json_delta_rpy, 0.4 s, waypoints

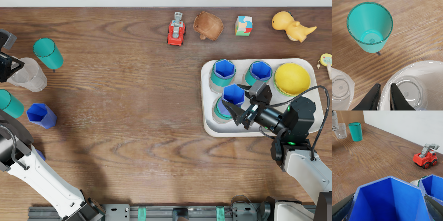R 323 -141 183, 63 75 -20, 76 -65 -2, 60. L 431 480 168, 46 -37 -81, -49 -86 12, 11. Camera 35 51 906, 32 -1 -95, -1 -100 1

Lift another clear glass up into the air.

{"right": {"position": {"x": 0.2, "y": -0.1, "z": -0.1}, "grip": 0.53}, "left": {"position": {"x": 4.0, "y": 1.3, "z": 26.0}, "rotation": {"roll": 0.1, "pitch": -2.0, "yaw": -0.2}, "grip": 0.00}}
